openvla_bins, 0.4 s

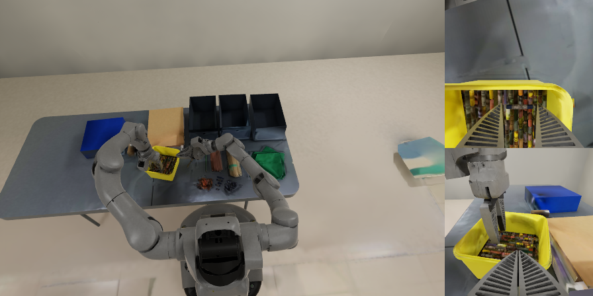R -261 46 1422, -89 24 39, 2 -83 55, 0. L -396 119 1436, 2 50 86, -98 -16 12, 50. Camera 1325, -1 -56 -83

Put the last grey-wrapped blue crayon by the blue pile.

128 128 128 128 128 128 0 128 131 134 128 128 128 106
